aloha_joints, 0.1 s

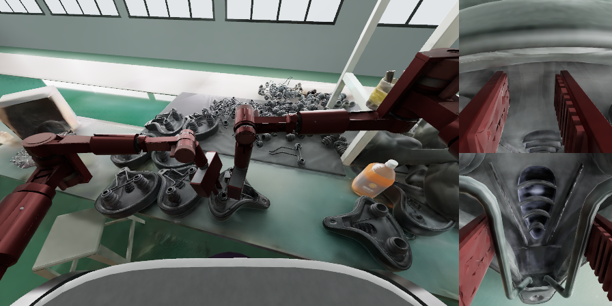R joints 4 87 -5 -90 87 83 14, 390 -36 106, 11 2 -99, 95 -28 10, 48. L joints 6 72 6 -100 -90 68 -154, 413 49 45, -7 -28 -96, 96 -29 1, 25. Base. Camera 60 -1 648, 69 0 -72, 0 -100 0
[0.099, 1.265, 0.098, -1.742, -1.571, 1.191, -2.695, 0.27, 0.066, 1.519, -0.095, -1.577, 1.522, 1.454, 0.246, 0.52, 0.000, 0.000, 0.000]

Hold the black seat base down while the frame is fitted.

[0.099, 1.265, 0.098, -1.742, -1.571, 1.191, -2.695, 0.27, 0.066, 1.558, -0.102, -1.533, 1.525, 1.485, 0.241, 0.33, 0.000, 0.000, 0.000]
